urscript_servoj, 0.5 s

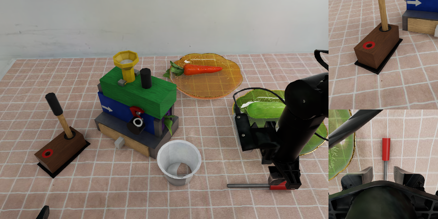R joints 19 95 -59 0 57 -70, 275 -199 66, 1 -2 -100, -100 2 -1, 42. L joints -3 0 0 -1 25 7, 175 289 125, 93 -5 -37, -10 -99 -12, 102. Camera 13 19 529, 70 1 -71, -1 -100 -3
servoj([0.3334, 1.6564, -1.0257, 0.0043, 0.9925, -1.2168]) # right
rq_move(150) # right
servoj([-0.0564, -0.0034, -0.0035, -0.0140, 0.4327, 0.1191]) # left
rq_move(0) # left

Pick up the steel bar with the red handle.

servoj([0.3321, 1.7109, -0.9618, 0.0028, 0.8846, -1.2175]) # right
